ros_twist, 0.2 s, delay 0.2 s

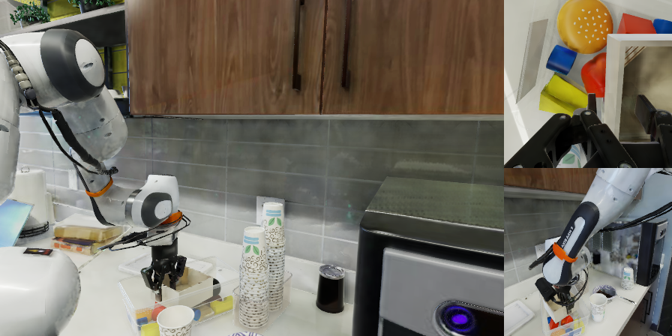R 500 228 92, -1 -1 -100, 99 -11 -1, 44. Camera -68 -408 561, 84 52 -12, 53 -85 2

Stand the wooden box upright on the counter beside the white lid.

twist: {linear: {x: 0.000, y: 0.000, z: 0.000}, angular: {x: 0.00, y: 0.00, z: 0.00}}
gripper: {position: 0.000}
